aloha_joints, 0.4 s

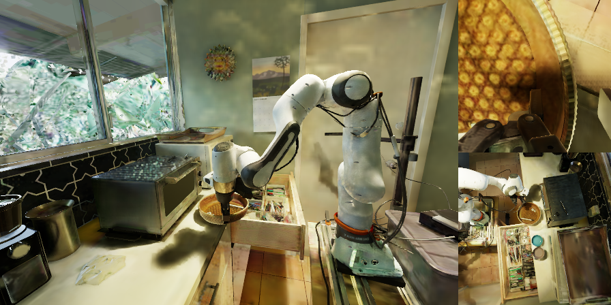R joints 0 1 18 -137 -26 139 11, 492 115 52, 12 -25 -96, -43 86 -27, 43. Camera 202 768 495, 36 -91 -21, -93 -36 -4
[0.003, 0.017, 0.316, -2.385, -0.446, 2.423, 0.188, 0.49]

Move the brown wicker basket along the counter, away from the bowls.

[0.004, 0.027, 0.317, -2.375, -0.445, 2.415, 0.188, 0.02]
